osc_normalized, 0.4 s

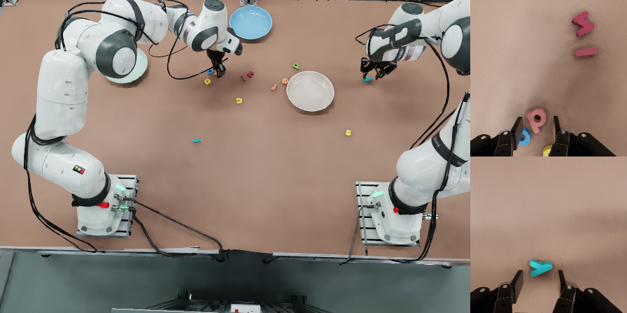R 533 -517 34, -2 0 -100, -13 -99 0, 49. L 553 137 24, -2 1 -100, -91 -41 1, 44. Camera -295 28 1174, 37 2 -93, 2 -100 -1

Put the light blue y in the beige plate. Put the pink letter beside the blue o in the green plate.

[-0.002, 0.000, -0.019, 0.000, 0.000, 0.000, -0.12, 0.000, -0.001, -0.018, 0.000, 0.004, 0.006, 0.00]
